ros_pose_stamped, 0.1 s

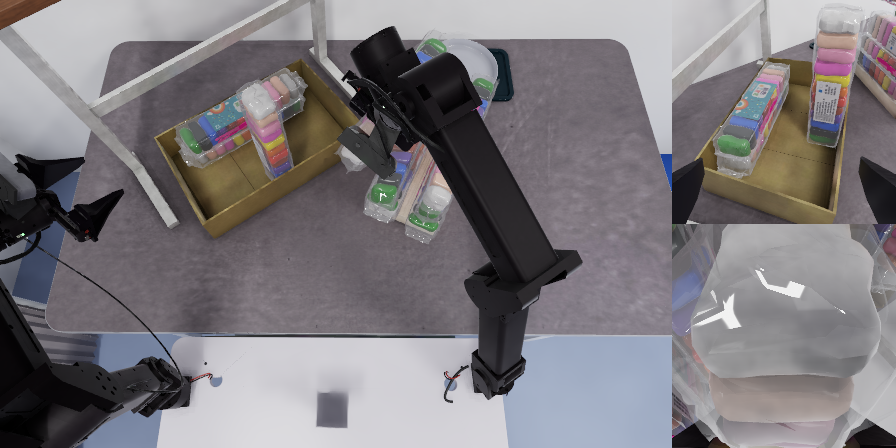R 411 -109 296, 51 3 -86, 56 75 36, 40. L 314 348 299, 69 -60 -40, -65 -76 0, 88. Camera 10 -20 868, 35 0 -94, -4 -100 -1
right_pose: {position: {x: 0.4111, y: -0.1093, z: 0.2961}, orientation: {x: 0.336, y: 0.903, z: 0.105, w: 0.246}}
right_gripper: {position: 0.0403}
left_pose: {position: {x: 0.3143, y: 0.3484, z: 0.2985}, orientation: {x: 0.784, y: -0.292, z: 0.514, w: 0.191}}
left_gripper: {position: 0.0878}

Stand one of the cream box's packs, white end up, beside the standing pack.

right_pose: {position: {x: 0.4249, y: -0.0817, z: 0.3115}, orientation: {x: 0.423, y: 0.852, z: 0.206, w: 0.230}}
right_gripper: {position: 0.0000}
